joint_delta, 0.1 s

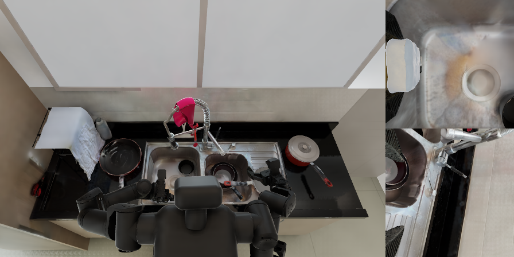R joints 19 -9 -28 -154 17 71 58, 379 -345 418, 79 20 -57, 26 -96 3, 95. L joints -30 54 -70 -114 118 26 70, 264 167 151, 8 0 -100, 0 -100 0, 65. Camera -161 25 1569, 56 -2 -83, -2 -100 2

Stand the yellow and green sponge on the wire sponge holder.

L504503499494498496500499
